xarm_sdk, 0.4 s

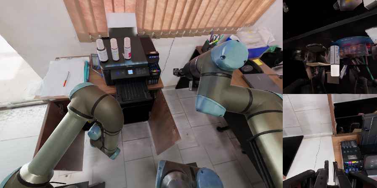R 467 -291 565, 57 -6 -82, 11 99 0, 10. L 561 84 134, 83 -37 -42, 40 91 0, 51. Camera 89 -4 988, 54 -14 -83, -14 -99 7
right.set_servo_cartesian([466.6, -291.2, 565.0, 179.7, 34.7, 173.2])
right.set_gripper_position(97)
left.set_servo_cartesian([560.9, 84.4, 134.3, 179.7, 64.9, 156.0])
left.set_gripper_position(494)

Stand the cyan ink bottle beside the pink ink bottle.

right.set_servo_cartesian([466.6, -291.2, 564.7, 179.7, 34.7, 173.2])
right.set_gripper_position(94)
left.set_servo_cartesian([626.6, 54.8, 106.9, 179.1, 62.4, 155.4])
left.set_gripper_position(497)
